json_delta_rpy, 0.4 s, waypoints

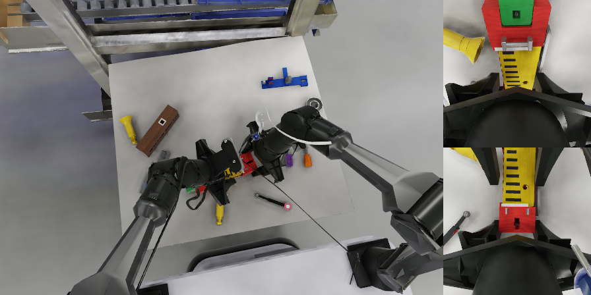R 309 -31 20, -9 37 -92, 98 21 -1, 50. L 293 42 44, 10 -51 -86, 98 18 1, 49. Camera 161 84 750, 27 -6 -96, -19 -98 1

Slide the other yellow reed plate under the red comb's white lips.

{"right": {"grip": 0.10}, "left": {"position": {"x": -3.7, "y": 3.4, "z": 3.2}, "rotation": {"roll": 0.5, "pitch": 0.5, "yaw": 0.3}}}
